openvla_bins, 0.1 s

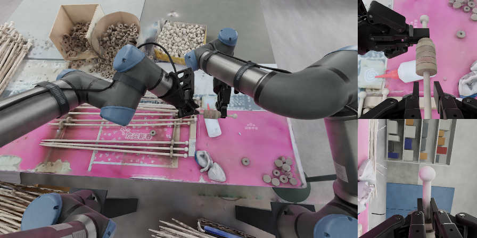R 173 -18 645, -7 90 -43, 8 -42 -90, 10. L 62 -36 618, 63 37 69, -5 90 -43, 21. Camera 748, -4 -43 -90

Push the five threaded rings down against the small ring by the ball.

124 131 128 137 129 129 0 107 123 120 129 128 128 146
